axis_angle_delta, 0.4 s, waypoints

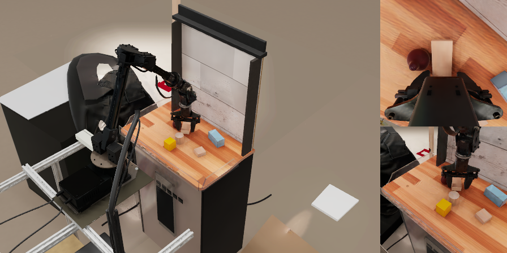R 323 16 27, 3 1 -100, 57 -82 1, 42. Camera -494 -809 975, 55 54 -63, 70 -71 0

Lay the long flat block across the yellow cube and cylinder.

position: -0.5 0.0 -1.2; rotation: -0.16 0.99 0.02 1.7; gripper: 4.2
